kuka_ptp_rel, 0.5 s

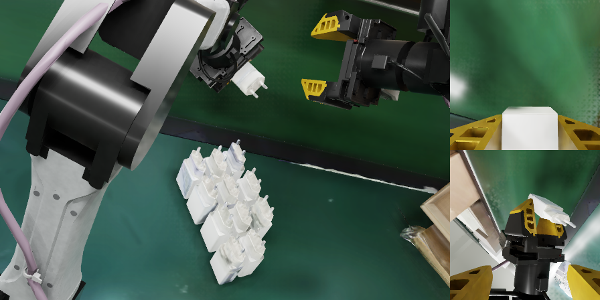R joints 10 82 66 -31 -28 97, 369 -69 206, 51 56 -65, -78 -1 -62, 55. L joints -19 106 71 -18 15 -71, 432 14 96, 47 -43 -77, 56 -54 64, 34. Camera -173 159 704, 58 -18 -79, 6 -96 27

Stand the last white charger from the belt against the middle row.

R: PTP_REL {A1 0.10, A2 0.15, A3 0.20, A4 -0.27, A5 -0.02, A6 0.08}
R: GRIP(55.8)
L: PTP_REL {A1 -1.43, A2 -3.57, A3 -3.19, A4 2.45, A5 -2.10, A6 -20.70}
L: GRIP(0.0)
